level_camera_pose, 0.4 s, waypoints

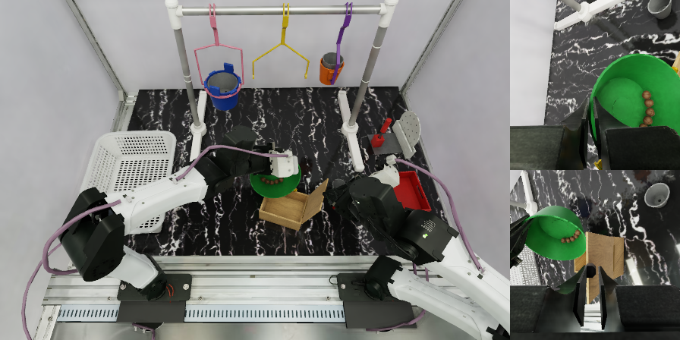R 182 645 312, -17 56 81, 76 60 -26, 14. L 51 653 442, 79 42 44, 9 64 -76, 4. Camera 850, -2 86 51, 100 2 0
R546661328483556581576560474014 L513663360579542544509564424004

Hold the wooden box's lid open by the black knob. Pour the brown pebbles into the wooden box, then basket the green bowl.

R546661328483556581576560474000 L513659353577526558508587451000
